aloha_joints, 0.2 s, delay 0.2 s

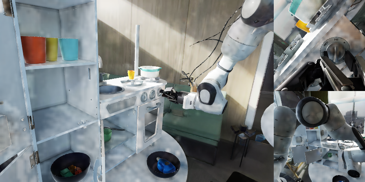R joints -50 27 15 -123 129 116 66, 652 -280 401, 99 11 -1, 7 -66 -75, 35. Camera 46 472 672, 72 -64 -27, -66 -75 4
[-0.875, 0.465, 0.256, -2.152, 2.258, 2.031, 1.155, 0.40]

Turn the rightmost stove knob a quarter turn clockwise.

[-0.910, 0.430, 0.246, -2.217, 2.232, 1.992, 1.152, 0.87]
